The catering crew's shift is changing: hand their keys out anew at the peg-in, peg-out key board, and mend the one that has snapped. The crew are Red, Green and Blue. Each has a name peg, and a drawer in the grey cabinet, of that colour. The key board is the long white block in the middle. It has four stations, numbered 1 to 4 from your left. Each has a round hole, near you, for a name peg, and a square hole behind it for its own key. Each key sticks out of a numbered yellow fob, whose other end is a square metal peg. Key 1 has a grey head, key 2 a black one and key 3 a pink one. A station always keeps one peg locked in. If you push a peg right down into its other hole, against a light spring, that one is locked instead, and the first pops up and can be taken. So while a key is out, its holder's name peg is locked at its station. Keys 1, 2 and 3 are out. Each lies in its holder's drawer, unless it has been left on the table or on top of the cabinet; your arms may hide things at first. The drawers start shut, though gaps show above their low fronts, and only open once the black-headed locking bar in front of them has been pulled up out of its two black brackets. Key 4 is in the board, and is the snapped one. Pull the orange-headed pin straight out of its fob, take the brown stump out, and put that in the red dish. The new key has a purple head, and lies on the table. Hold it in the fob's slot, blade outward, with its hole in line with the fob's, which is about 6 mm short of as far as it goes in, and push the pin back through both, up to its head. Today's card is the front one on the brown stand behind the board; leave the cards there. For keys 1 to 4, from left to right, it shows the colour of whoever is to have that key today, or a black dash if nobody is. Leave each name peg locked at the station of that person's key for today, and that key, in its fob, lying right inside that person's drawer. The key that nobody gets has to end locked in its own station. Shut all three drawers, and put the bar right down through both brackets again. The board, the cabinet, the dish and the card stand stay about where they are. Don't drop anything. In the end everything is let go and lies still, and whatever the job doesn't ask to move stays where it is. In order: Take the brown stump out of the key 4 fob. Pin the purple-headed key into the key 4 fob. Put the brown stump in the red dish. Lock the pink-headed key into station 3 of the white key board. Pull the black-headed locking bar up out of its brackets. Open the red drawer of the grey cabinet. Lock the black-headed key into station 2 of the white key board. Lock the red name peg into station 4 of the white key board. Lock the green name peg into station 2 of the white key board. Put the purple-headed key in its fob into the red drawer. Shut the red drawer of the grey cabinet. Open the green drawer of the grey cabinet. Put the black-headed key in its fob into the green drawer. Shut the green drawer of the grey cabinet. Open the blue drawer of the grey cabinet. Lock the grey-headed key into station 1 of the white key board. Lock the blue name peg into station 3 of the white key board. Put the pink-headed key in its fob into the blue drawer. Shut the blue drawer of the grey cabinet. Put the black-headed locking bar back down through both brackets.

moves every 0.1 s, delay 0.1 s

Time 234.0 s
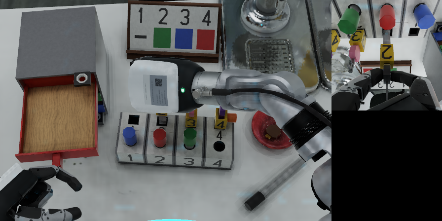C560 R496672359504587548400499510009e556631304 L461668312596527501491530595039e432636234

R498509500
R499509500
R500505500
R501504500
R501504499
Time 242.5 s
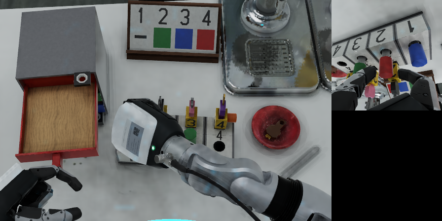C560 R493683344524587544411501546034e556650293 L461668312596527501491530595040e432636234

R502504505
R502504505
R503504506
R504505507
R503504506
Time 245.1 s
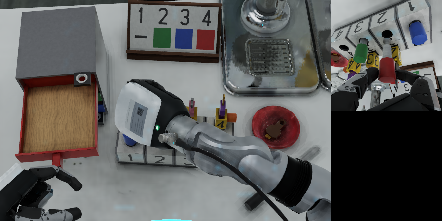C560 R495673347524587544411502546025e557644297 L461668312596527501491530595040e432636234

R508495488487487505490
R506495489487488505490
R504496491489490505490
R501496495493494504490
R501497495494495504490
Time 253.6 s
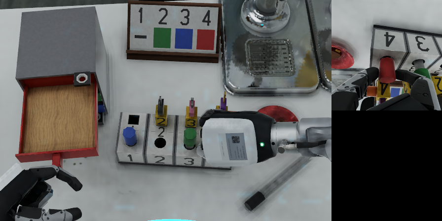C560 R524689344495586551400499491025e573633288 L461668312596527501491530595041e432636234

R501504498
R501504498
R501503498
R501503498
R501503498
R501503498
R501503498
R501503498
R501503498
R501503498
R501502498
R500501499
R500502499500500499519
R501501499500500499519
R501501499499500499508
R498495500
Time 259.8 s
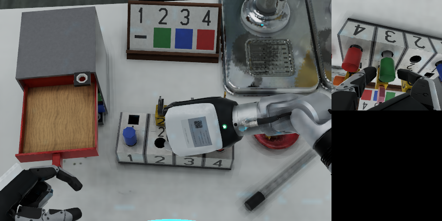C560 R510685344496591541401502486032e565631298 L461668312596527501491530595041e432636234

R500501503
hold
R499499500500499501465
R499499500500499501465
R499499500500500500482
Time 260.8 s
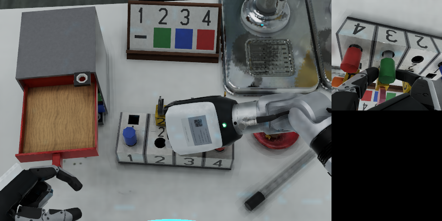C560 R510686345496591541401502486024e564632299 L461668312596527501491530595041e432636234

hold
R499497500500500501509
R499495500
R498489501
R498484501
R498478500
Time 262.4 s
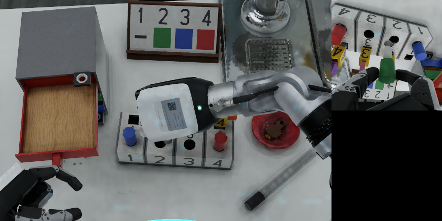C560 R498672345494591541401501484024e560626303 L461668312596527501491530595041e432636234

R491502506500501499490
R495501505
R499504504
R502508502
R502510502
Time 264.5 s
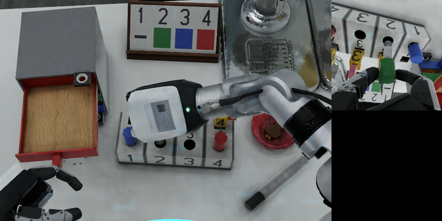C560 R496676347496591541401502485024e557629305 L461668312596527501491530595041e432636234

R500506498
R501505498
R502505497
R502505498
R501506499
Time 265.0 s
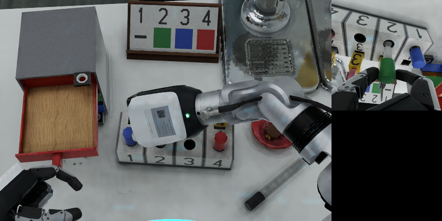C560 R496679346496590543401503485024e557630304 L461668312596527501491530595041e432636234

R500507500
R499507501
R499505501
R500503500
hold
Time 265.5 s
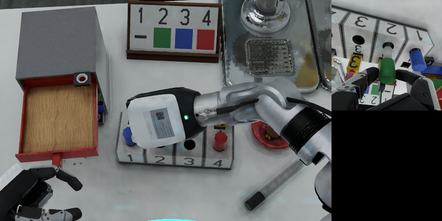C560 R495681347496590542401503484024e557631304 L461668312596527501491530595042e432636234

hold
R501505499
R501510499
R501514499
R501516499
R502513500
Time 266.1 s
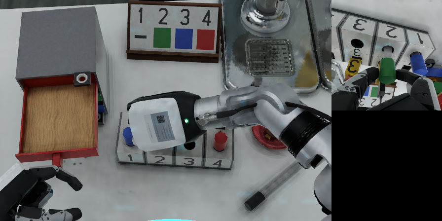C560 R495684346496590543401503484024e557632304 L461668312596527501491530595042e432636234

R501512499
R502511499
R502511499
R502511499
R502512499
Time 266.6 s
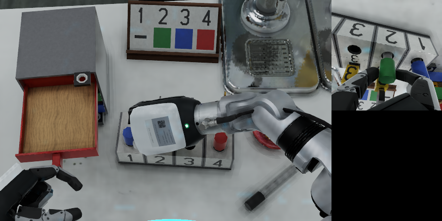C560 R495687346495590543401502484024e556634303 L461668312596527501491530595042e432636234

R502512499
R502509499
R502506499
R502504499
R502504498
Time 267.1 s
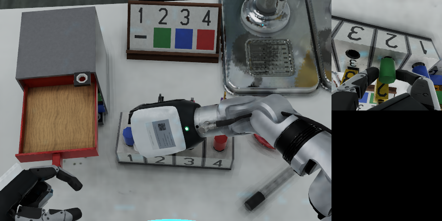C560 R495690347495590543401502484024e555636303 L461668312596527501491530595042e432636234

R502504498
R501504498
R501504498
R501503499
R502503499
R502503498
R502503498
R502503498
R501503498
R502502499
R502502499
R502502499
R501502499
R501502499500500500519
R502502499500500500519
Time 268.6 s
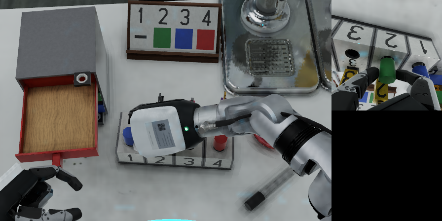C560 R495690347495590543401502484024e555636303 L461668312596527501491530595042e432636234

R501502499499500500508
R497494502
R496491505
R496492504502500502500
R497493504
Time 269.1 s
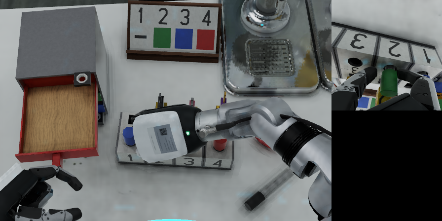C560 R497692345498591541401505484031e555636303 L461668312596527501491530595042e432636234

R497494503
R497496502
R498498500
hold
hold
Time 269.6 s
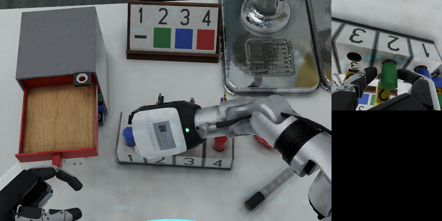C560 R496691346496590543401503484031e556636303 L461668312596527501491530595042e432636234

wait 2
R502493491
R503485483
R502480475
R501479473
R494486476495504505500
R488492482491510509500
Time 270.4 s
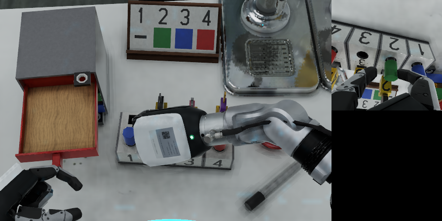C560 R497684340497590543401503486031e562635299 L461668312596527501491530595042e432636234

R485496487488514511500
R487495492489516511500
R488495491489516511500 L506496509506502506500
R489495491489516512500 L512491519511505511500
R490494492489516512500 L517490524514507515506
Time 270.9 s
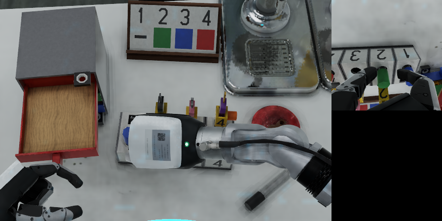C560 R492683334491595529401488509031e565640294 L462667314595530501491526596042e431637235

R493495492489516512500 L518490525514507516506
R496495491489516511500 L518491525515507516506
R498496490489515511500 L517491525515507516506
R503495491489515511500 L516492525515506516507
R506496491489515511500 L516492525515506516506
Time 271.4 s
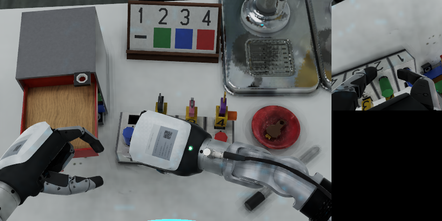C560 R491682330480597516410475536031e567646286 L471661325586550499501501600045e426638245

R510496491489516511500 L516492526515506516505
R512495491490516511500 L515492526515506516500
R517495490490515511500 L515492526515506516500
R519495490490515511500 L514493526516506517500
R523494490490515511500e511498466 L514494526516505517500
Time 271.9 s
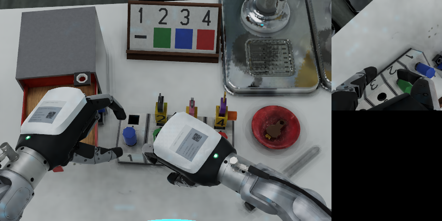C560 R497681327467594506428471563031e571649274 L480656336573568504515478596046e422636261

R525493489490514512500e511495465 L513494526516505517500
R530492490491514512500 L511495527515505517500
R533492491491514511500 L511495527516505518500
R534493490491514511500 L511495527516505517500
R535493490491513511500 L510495525515504517500
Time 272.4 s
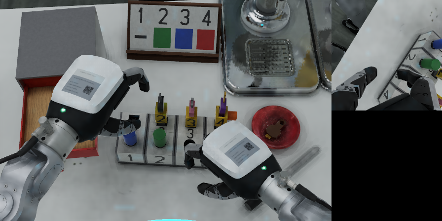C560 R512680323453588502453473584031e576643259 L489652346558580515533460586046e424636276

R523494492494508508500 L505496519512503513500
R524494494495508508500 L506495518512503512500
R531497493493510508500 L508492519513504512500
R530501491492509507500 L507489519513503511500
R531498493493509508500 L507491518513503512500
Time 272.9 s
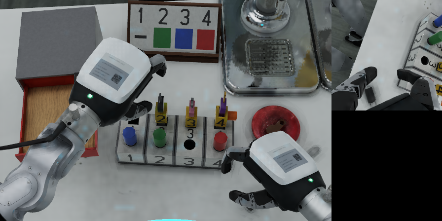C560 R526678320443582501472479594031e579634250 L494651353546586524547454576046e427637285

R534498493493510508500 L508491519514504513500
R534500491492510507500 L508489519514504512500
R534499493493510507500 L507490519514504512500
R537498493492510507500 L509489519515504512500
R536500492492510507500 L509488518515504511500
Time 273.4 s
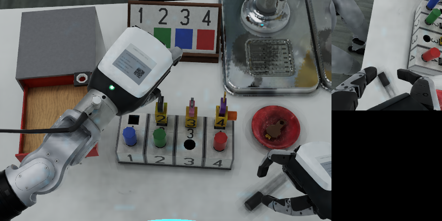C560 R541677318434575504489486598031e579628246 L499651359534588534559452564046e431636291

R522501493494506505500 L511489519517505513500
R509501495497502502500 L513488521518506514500
R503503494 L515489522520506516500
R502504494 L514491521520506517500
R501505494 L514492519521506517500
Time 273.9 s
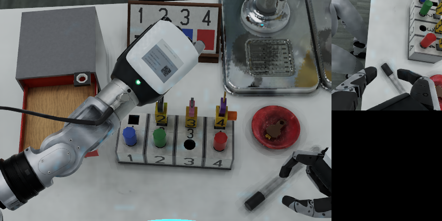C560 R548676317431572506497489599031e579626245 L506650365523584549574452547046e436636297

R501506494 L514492518521507517500
R501504495 L515494515520507516500
R500503496 L515494514520507516500
R500502498 L516496512520507516500
L516498510521507516500
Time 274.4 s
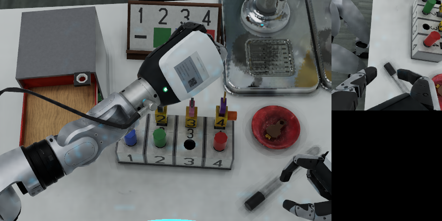C560 R548677316431572504497491600031e579625245 L513653369512574567589462526046e442636302

L516500508521507516500
L516501506521507516500
L517504501521507516500
L518508496522507515500
L516512489520506513500
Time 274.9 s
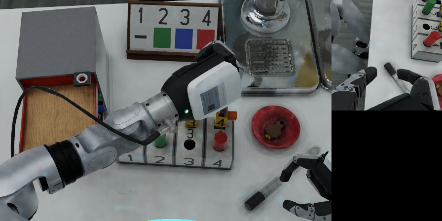C560 R548677316431572504497491600031e579625245 L520661369505557582598481507046e447638304

L513516485517506511500
L511514485514505508500
L510510487512504506500e509495507
L508507489510503504500
L506509489507502504500
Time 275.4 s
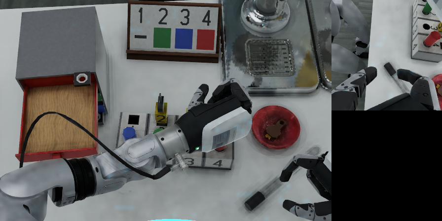C560 R548677316431572504497491600031e579625245 L525671361505542591600494497046e450641304

L505505493506501503500
L506498496507502502500
L505497497506502501500
L504496498506502501500
L504495499506502500500
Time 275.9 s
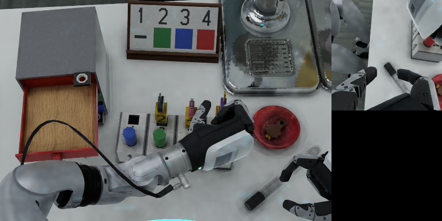C560 R548677316431572504497491600031e579625245 L526677357505539592600500495046e454641306

L505495499506502500500
L505495499506501501500
L504492501505501501500
L503491502504501500500
L503490503503501499500
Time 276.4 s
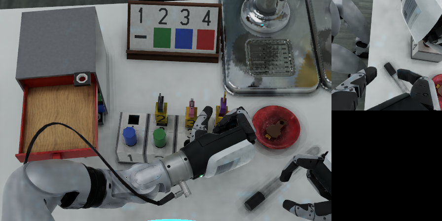C560 R548677316431572504497491600031e579625245 L526679355505536593600502494046e456640307

L503489504503501499500e505494504
L503490503504501499500
L503490504503501499500
L502493503
L501495503
